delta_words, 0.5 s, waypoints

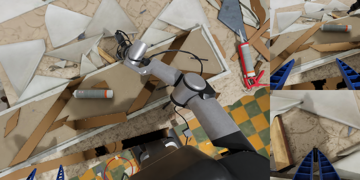R -81 740 335, -30 82 49, 85 0 52, 11. L -363 520 -286, -11 58 81, 99 1 13, 102. Camera 795, 0 100 10, 100 0 0

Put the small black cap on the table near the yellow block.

R right 2 down 34 near 1 tipaway 0 close 11
